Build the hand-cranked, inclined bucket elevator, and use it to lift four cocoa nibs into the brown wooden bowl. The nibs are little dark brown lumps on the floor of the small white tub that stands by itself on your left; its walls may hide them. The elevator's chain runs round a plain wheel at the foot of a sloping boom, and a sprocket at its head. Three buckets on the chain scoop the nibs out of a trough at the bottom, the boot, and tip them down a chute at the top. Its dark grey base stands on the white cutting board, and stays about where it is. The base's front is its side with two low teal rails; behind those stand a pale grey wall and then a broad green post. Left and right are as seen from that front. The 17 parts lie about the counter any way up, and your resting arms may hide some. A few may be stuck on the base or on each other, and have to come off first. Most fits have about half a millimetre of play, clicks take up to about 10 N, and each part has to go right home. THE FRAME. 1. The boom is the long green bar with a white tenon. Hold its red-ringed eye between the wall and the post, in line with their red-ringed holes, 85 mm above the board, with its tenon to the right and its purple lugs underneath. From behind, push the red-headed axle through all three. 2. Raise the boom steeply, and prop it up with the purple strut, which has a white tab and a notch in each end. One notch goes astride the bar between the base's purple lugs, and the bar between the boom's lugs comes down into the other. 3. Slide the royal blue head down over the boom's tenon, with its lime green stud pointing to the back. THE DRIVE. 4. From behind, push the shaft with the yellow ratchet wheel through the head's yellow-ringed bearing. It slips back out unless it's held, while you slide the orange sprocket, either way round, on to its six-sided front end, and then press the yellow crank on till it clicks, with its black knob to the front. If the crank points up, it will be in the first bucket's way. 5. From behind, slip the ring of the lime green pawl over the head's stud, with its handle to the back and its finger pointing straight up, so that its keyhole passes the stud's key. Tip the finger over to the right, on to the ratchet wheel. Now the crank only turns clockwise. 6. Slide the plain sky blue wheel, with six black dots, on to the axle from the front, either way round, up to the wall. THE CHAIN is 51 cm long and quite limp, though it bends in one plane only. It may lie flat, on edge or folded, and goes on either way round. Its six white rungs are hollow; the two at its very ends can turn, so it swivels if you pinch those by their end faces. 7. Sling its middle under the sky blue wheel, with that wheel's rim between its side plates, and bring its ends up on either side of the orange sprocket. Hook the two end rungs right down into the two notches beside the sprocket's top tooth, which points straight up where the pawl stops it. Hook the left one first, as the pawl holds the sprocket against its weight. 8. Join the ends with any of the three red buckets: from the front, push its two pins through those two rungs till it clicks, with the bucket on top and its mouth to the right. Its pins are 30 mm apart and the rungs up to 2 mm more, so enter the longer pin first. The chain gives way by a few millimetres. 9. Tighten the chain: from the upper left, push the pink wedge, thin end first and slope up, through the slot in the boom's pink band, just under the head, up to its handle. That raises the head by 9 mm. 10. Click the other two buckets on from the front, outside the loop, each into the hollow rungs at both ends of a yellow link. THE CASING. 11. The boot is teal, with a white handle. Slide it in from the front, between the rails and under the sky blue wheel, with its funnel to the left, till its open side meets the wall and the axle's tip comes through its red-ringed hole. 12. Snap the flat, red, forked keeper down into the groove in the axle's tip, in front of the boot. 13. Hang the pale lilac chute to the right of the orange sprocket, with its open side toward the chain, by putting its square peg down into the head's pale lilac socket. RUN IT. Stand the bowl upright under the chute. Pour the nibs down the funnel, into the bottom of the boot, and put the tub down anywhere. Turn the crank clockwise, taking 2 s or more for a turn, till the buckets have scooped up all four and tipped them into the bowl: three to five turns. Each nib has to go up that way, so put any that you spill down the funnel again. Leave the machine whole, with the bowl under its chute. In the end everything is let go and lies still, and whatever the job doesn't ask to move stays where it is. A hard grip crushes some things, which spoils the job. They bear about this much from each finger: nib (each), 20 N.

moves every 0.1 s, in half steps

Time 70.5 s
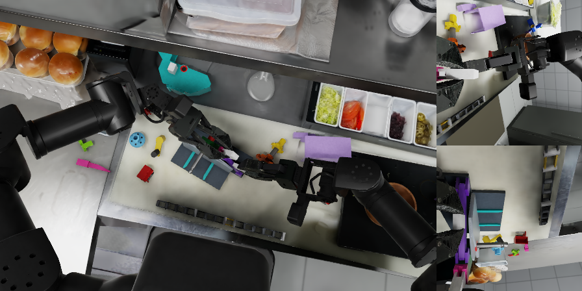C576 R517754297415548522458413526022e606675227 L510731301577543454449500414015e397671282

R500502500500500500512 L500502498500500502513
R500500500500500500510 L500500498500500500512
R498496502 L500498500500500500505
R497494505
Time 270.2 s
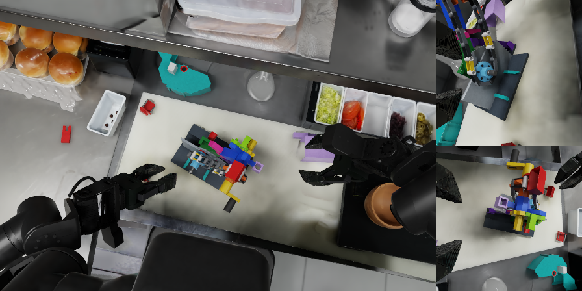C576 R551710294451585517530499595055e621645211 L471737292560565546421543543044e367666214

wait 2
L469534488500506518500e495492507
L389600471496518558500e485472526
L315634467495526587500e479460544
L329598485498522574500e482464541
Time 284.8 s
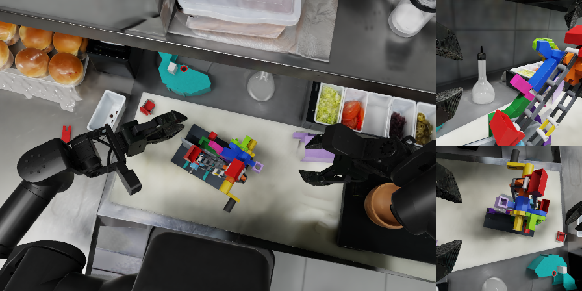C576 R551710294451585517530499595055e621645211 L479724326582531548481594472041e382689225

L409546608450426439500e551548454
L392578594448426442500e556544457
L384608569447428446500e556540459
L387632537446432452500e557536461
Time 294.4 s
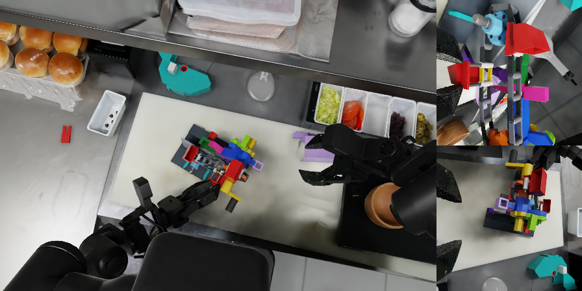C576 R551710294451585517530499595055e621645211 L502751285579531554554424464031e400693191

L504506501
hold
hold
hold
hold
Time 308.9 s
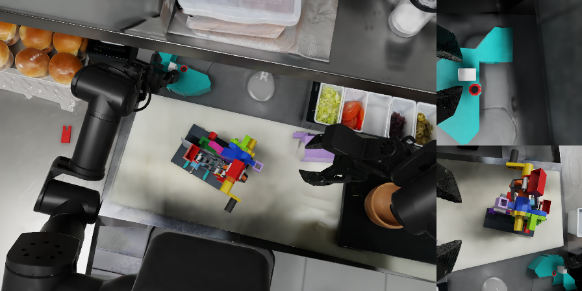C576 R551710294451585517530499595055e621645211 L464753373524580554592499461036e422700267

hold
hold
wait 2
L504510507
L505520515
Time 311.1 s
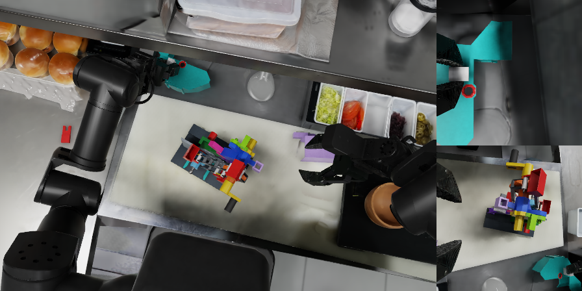C576 R551710294451585517530499595055e621645211 L465751377523581554592500461020e423697271

L504494501
L504494501
L503494503
hold
hold
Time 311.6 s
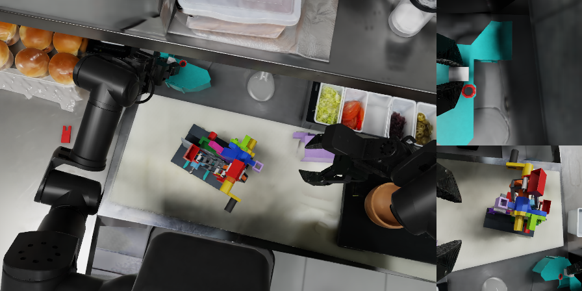C576 R551710294451585517530499595055e621645211 L466750377523581554592500461020e423697271

hold
hold
L499502496e495502495
L495500489503502493490e488510482
L485498479503504487490e477520462
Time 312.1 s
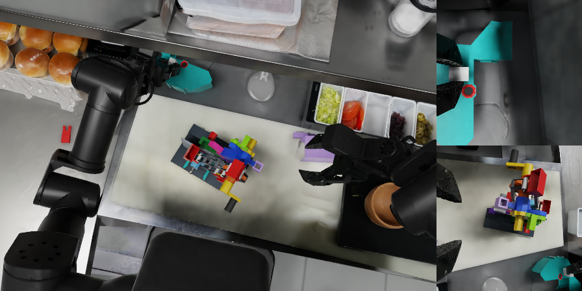C576 R551710294451585517530499595055e621645211 L466750376527579554592496460020e422699269

L472496465505504485490e467528444
L461488455508506482490e459530427
L450478441511508483490e451530410
L435468428513508485490e445526398
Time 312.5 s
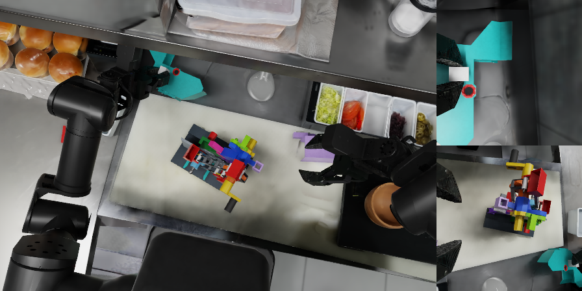C576 R551710294451585517530499595055e621645211 L460745367541571557588487454020e414704254

L430456415516512488490e438516387
L425446400515518495490e437504381
L432438386515522503490e437492381
L443432380516526507490e437480383
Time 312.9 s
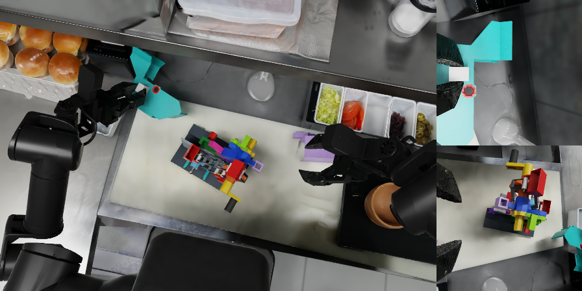C576 R551710294451585517530499595055e621645211 L448733347552563558579489440020e402704232

L457432372513530512490e440468388
L467438370508532519490e445460400
L482444373506534519490e452454412
L492454383504532520490e459454425
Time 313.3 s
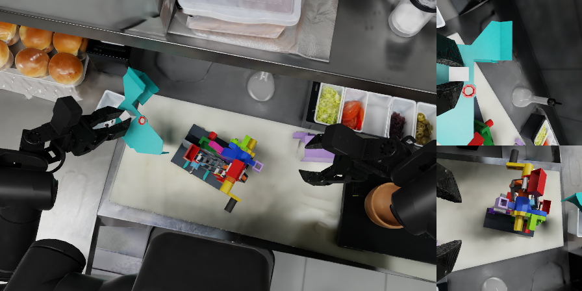C576 R551710294451585517530499595055e621645211 L443720321558565549564501423020e392697214

L496466398500526518490e466458440
L502476424499522515490e475466461
L500486455500514510490e485478477
L498496482499504504490e493490489
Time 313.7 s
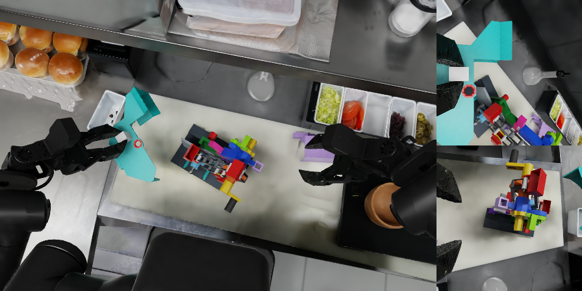C576 R551710294451585517530499595055e621645211 L443715308559570542553506415020e388692206

L499500494
hold
hold
hold
L500520500498502502490e492492500
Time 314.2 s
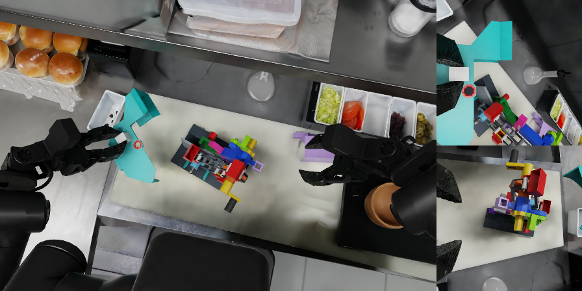C576 R551710294451585517530499595055e621645211 L443716308558570541553506415020e387691206

L500572500493508508490e478480503
L497636488485512514490e462466506
L493676467479512515490e455456510
L489672449479512515490e459458511
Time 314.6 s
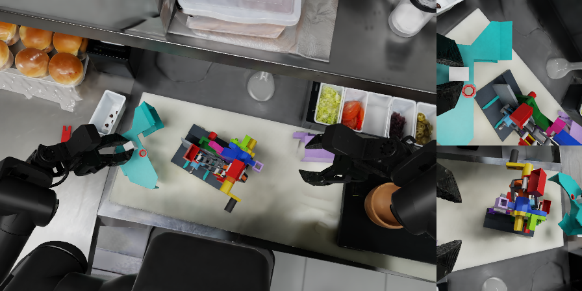C576 R551710294451585517530499595055e621645211 L442741306554578532547504412020e381685207

L487624450482508512490e473470508
L494556471491504504490e489486505
L500514490
hold
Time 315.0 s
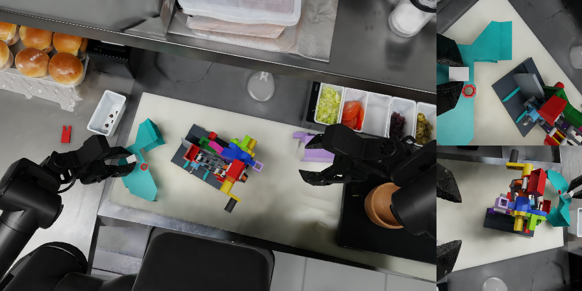C576 R551710294451585517530499595055e621645211 L441752302553581526544500410020e378682208

hold
hold
L500508500
L500512500
L502514498
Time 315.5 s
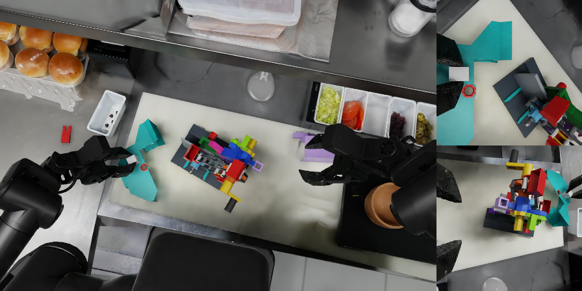C576 R551710294451585517530499595055e621645211 L441754301553581526544500410020e378682208

L500508500500500502490
L502506500
L502508500
L502510500
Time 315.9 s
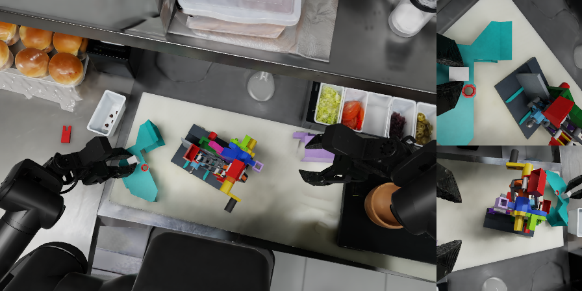C576 R551710294451585517530499595055e621645211 L441755301552581526544501410020e378682208

L500510500
L502506500
hold
hold
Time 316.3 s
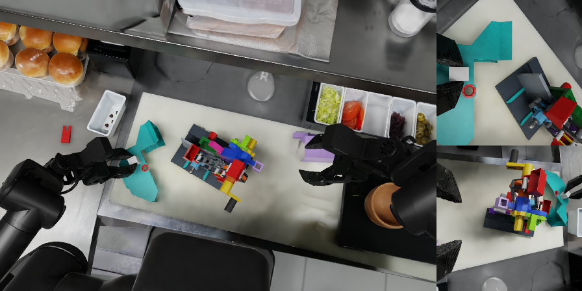C576 R551710294451585517530499595055e621645211 L441756301552581526544501410020e378682208

hold
hold
L500502498498502500514
L500502498498500500513
L500500500500500500511
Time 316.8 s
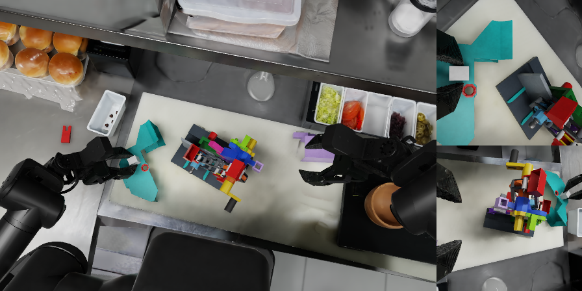C576 R551710294451585517530499595055e621645211 L441756301552582526544501410029e378682208

L500500500500500500505
hold
hold
hold
L481472490
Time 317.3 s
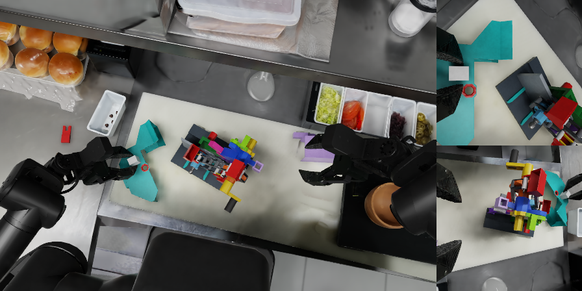C576 R551710294451585517530499595055e621645211 L441755301552582526544500410032e378682208

L463442482
L471458488500500502509
L487488497500500502509
L498500498500500500507
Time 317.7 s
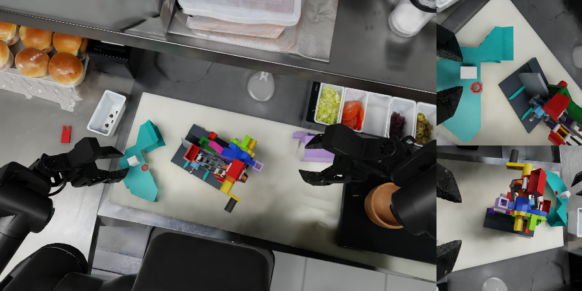C576 R551710294451585517530499595055e621645211 L437749299552582526544501410039e377678205

hold
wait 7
L498498502500502502500e497498505
L495498507506512507500e485488516
L489494517512524516500e471472535
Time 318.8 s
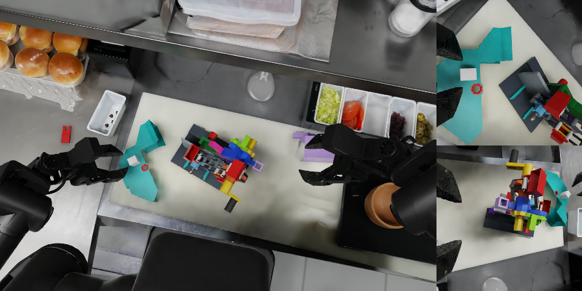C576 R551710294451585517530499595055e621645211 L436749300550583525538505408040e375676207

L488494519514536526500e458458552
L491492523517548531500e454446570
L500492520518558533500e455436584
L503494516518566535500e460426595
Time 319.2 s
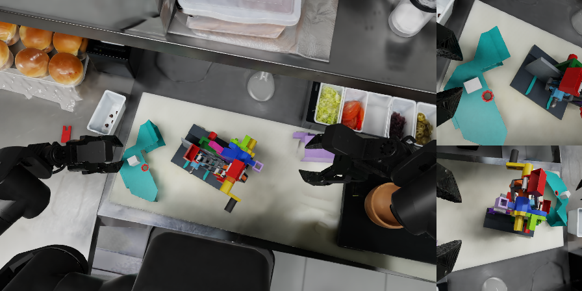C576 R551710294451585517530499595055e621645211 L435747305540589520501522402040e367665221

L510496508516572535500e470422603
L514502499514576536500e481420609
L517506494512576534500e494422612
L517512486507574533500e508428609
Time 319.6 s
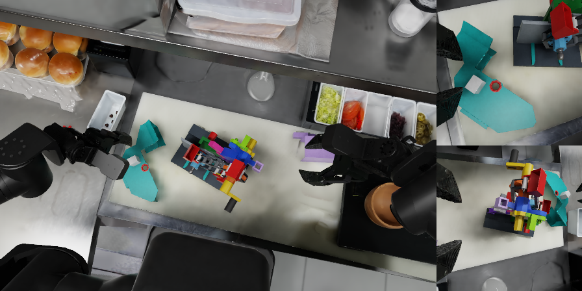C576 R551710294451585517530499595055e621645211 L438747305526596512446525420040e364650242

L512514481505570530500e518436600
L508512482504564526500e523444587
L506514480501554522500e527456574
L501510485502540518500e523466556
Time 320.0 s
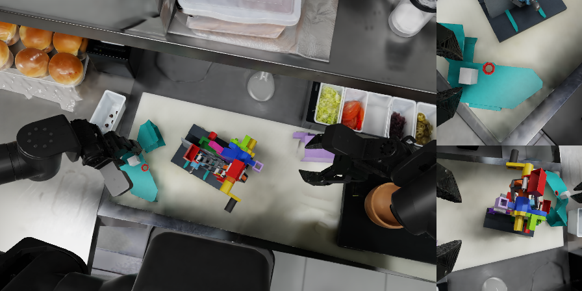C576 R551710294451585517530499595055e621645211 L440749302513599507415514450040e367640258

L500506492500524510500e516480533
L501502494499510504500e507492513
hold
hold
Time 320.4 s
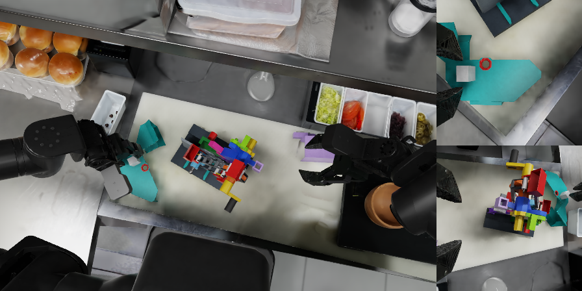C576 R551710294451585517530499595055e621645211 L440749301510599506411511456040e369638262

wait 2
L502514502
L503526503
L500534502500500498500
L500536502
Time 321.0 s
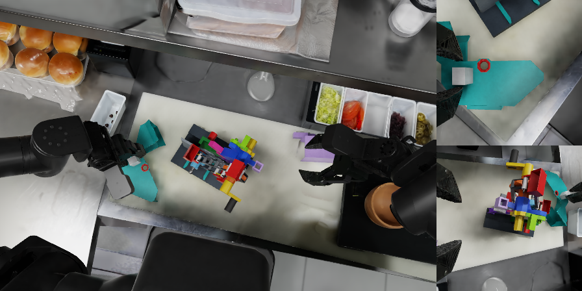C576 R551710294451585517530499595055e621645211 L441754302511599506411513457040e371637266

L498526498
L498514498
L500506500500500500472
L500502502500500500472
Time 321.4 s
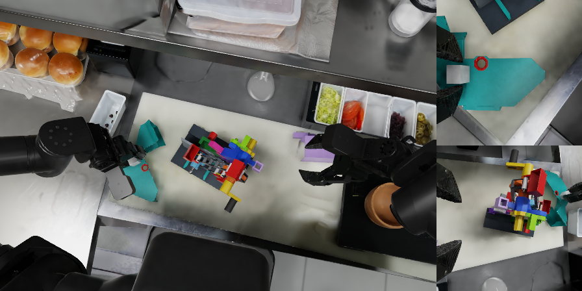C576 R551710294451585517530499595055e621645211 L440757301511599506411513457030e373637269

L500500500500500500478
L498500502500500500487
L498500500500500500487
L500500500500500500487
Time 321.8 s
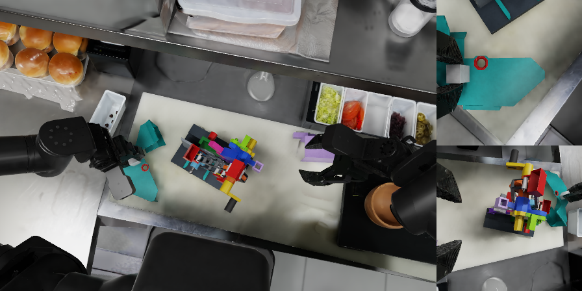C576 R551710294451585517530499595055e621645211 L440757301511599506411512457026e373637268

L500464500
L500430500
L508446507
L508478510
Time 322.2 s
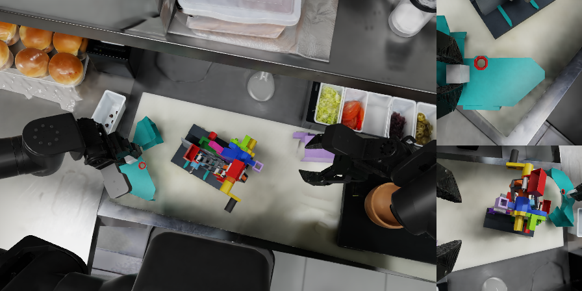C576 R551710294451585517530499595055e621645211 L440748301511599506411512457026e369638261

L502496502
hold
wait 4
L508496492510494490490
L519492485520490479490
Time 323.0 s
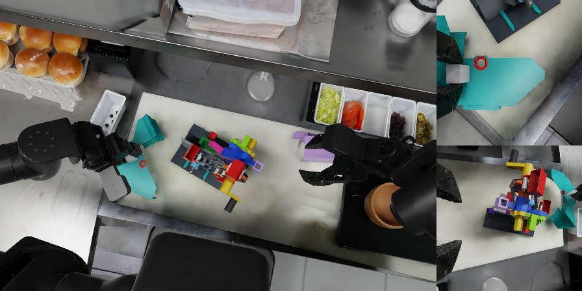C576 R551710294451585517530499595055e621645211 L441747301515598512412519456026e367642254

L527492474521486473490
L527490476523486472490
L525490476523486472490
L523490474521488473490
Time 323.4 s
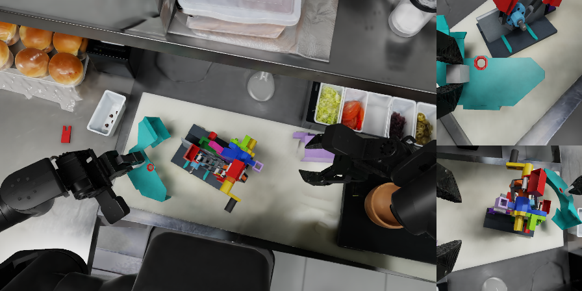C576 R551710294451585517530499595055e621645211 L446745297531590530422543455026e363656227

L519492475521488473490
L519494475521488475490
L519498473521486475490
L521502473521486473490
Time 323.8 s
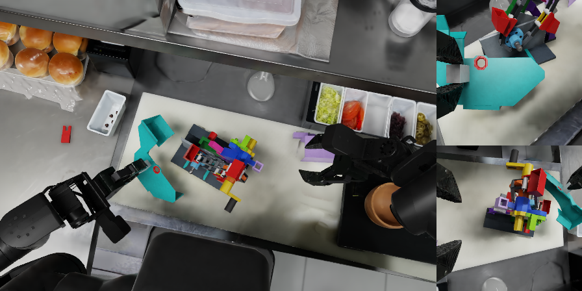C576 R551710294451585517530499595055e621645211 L451743294544575548435564459026e367659207

L518506471519488473490
L516510472519488475490
L517514474519486475490
L519518473519486475490
